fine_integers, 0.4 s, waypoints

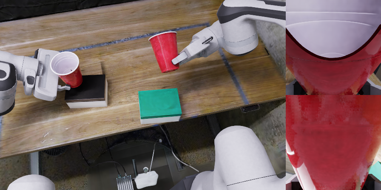R 410 -202 251, -29 94 -18, 44 -4 -90, 68. L 502 174 154, -14 -85 -50, -99 16 1, 66. Camera -3 0 882, 45 -11 -89, -23 -97 0
41039,-20203,25082,-16392,-6210,-878,6795,50188,17368,15351,14368,-16796,8219,6598

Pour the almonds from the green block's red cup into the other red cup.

41274,-25041,22213,-16045,-7867,-2430,6366,51074,21693,14956,14287,-16877,8204,6191
